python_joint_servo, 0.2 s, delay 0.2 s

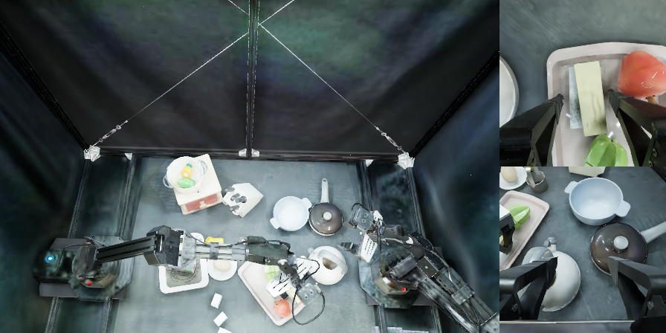R joints -57 -64 72 35 47 -46, 99 -297 137, 26 66 -70, 91 -42 -6, 59. L joints 1 52 -42 -20 65 56, -54 -150 34, -31 -25 -92, -64 77 1, 48. Camera -222 1 1247, 44 0 -90, 2 -100 2
right.servo_j([-1.001, -1.117, 1.264, 0.608, 0.818, -0.811])
right.gripper.move(0.059)
left.servo_j([0.022, 0.907, -0.729, -0.350, 1.141, 0.978])
left.gripper.move(0.048)

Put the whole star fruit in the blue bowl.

left.servo_j([0.024, 0.885, -0.782, -0.338, 1.217, 0.959])
